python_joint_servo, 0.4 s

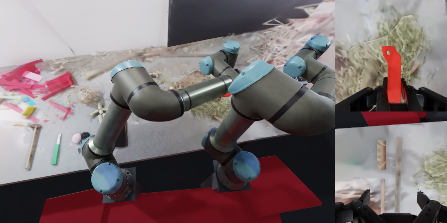R joints 37 -87 110 -114 -90 -53, 398 -601 181, 1 0 -100, 0 100 0, 88. L joints 29 -52 69 -105 -98 -144, 434 -294 121, -15 -3 -99, -98 10 14, 27. Camera -137 38 982, 49 -3 -87, -8 -100 -2
right.servo_j([0.639, -1.519, 1.912, -1.985, -1.568, -0.921])
right.gripper.move(0.088)
left.servo_j([0.506, -0.910, 1.213, -1.834, -1.709, -2.518])
left.gripper.move(0.027)

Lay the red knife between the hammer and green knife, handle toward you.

left.servo_j([0.509, -0.951, 1.262, -1.848, -1.704, -2.498])
left.gripper.move(0.000)
